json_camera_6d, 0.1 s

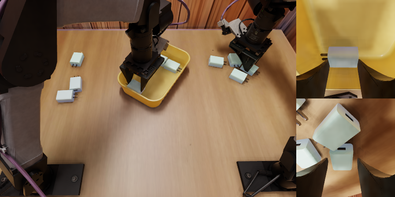R 363 -124 633, -1 50 86, 72 -59 35, 50. L -37 -49 570, 0 51 86, 84 46 -28, 47. Camera 504, 1 -51 -86
{"right": {"position": [0.363, -0.124, 0.633], "rotation": [-0.690, -0.629, 0.357, 0.723, -0.593, 0.353], "gripper": 0.050}, "left": {"position": [-0.037, -0.049, 0.570], "rotation": [0.541, -0.725, 0.426, 0.841, 0.464, -0.278], "gripper": 0.047}}

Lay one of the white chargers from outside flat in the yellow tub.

{"right": {"position": [0.363, -0.119, 0.634], "rotation": [-0.689, -0.624, 0.368, 0.725, -0.594, 0.349], "gripper": 0.050}, "left": {"position": [-0.038, -0.047, 0.575], "rotation": [0.548, -0.712, 0.438, 0.836, 0.473, -0.278], "gripper": 0.034}}
